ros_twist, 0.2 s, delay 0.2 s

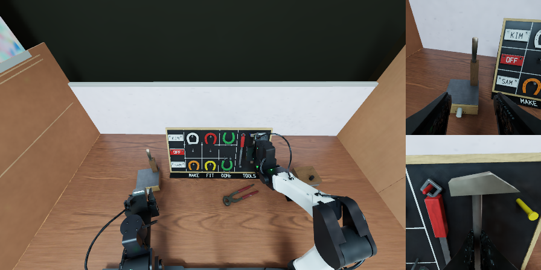R 490 -163 223, 93 -3 -37, -3 -100 1, 7. L 237 306 241, 96 23 -15, 24 -97 -1, 41. Camera -44 65 849, 69 3 -72, 2 -100 -2

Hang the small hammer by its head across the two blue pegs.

right_twist: {linear: {x: 0.000, y: 0.000, z: 0.000}, angular: {x: -0.01, y: -0.02, z: 0.01}}
right_gripper: {position: 0.000}
left_twist: {linear: {x: 0.000, y: 0.000, z: 0.000}, angular: {x: 0.00, y: 0.00, z: 0.00}}
left_gripper: {position: 0.042}
